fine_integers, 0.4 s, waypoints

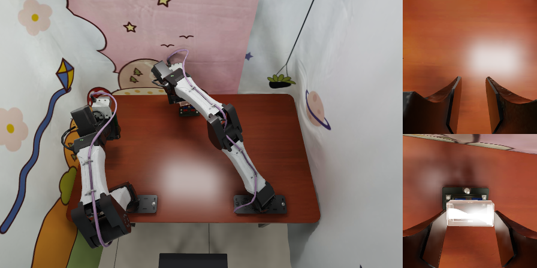R 441 49 104, 55 -13 -82, 9 -97 22, 63. L 267 320 149, 76 0 -65, 0 -100 1, 33. Camera -179 -43 970, 46 2 -89, 1 -100 -2
44070,4948,10420,28277,2270,8438,6252,26680,32031,14866,28490,42,13098,3264

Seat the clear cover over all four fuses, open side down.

44912,5587,9446,27989,1550,8752,5134,26685,32051,14845,28489,49,13087,3248
